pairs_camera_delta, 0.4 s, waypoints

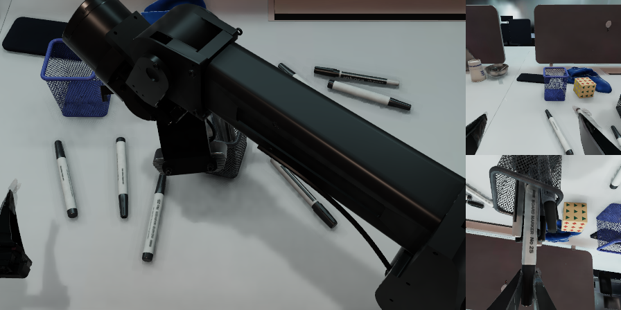R -48 -92 649, 10 -18 98, -99 9 12, 13. L -291 53 599, 4 -84 54, 100 2 -5, 88. Camera 687, -2 -53 -85

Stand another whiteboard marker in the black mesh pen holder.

R: position x=-4 y=+25 z=+35 rotation rx=+0.8 ry=-1.7 rz=+0.5 grip=-13 | L: rotation rx=+0.1 ry=+0.0 rz=+0.0
